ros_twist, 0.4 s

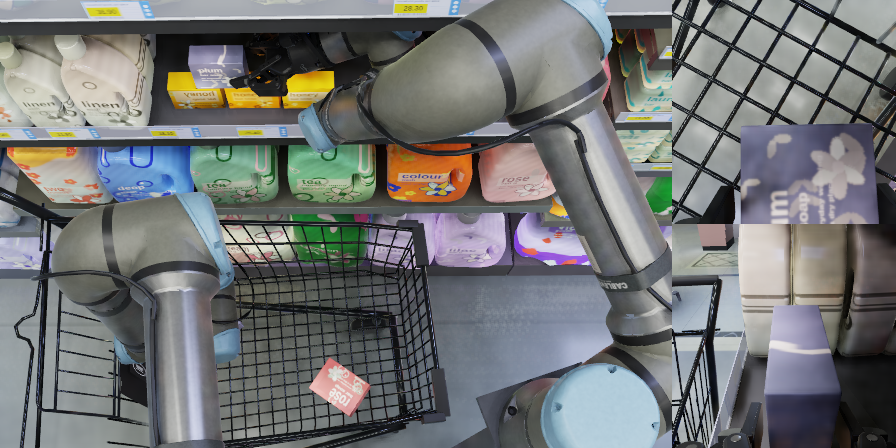R 719 -53 -163, 28 86 -43, 95 -30 0, 50. L 450 146 -681, -3 18 -98, 96 29 2, 87. Camera 0 -11 920, 34 -10 -93, -31 -95 -2

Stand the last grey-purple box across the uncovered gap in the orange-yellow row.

right_twist: {linear: {x: -0.009, y: -0.030, z: 0.000}, angular: {x: 0.01, y: 0.02, z: 0.00}}
right_gripper: {position: 0.062}
left_twist: {linear: {x: -0.001, y: 0.002, z: -0.008}, angular: {x: 0.00, y: 0.01, z: 0.00}}
left_gripper: {position: 0.046}
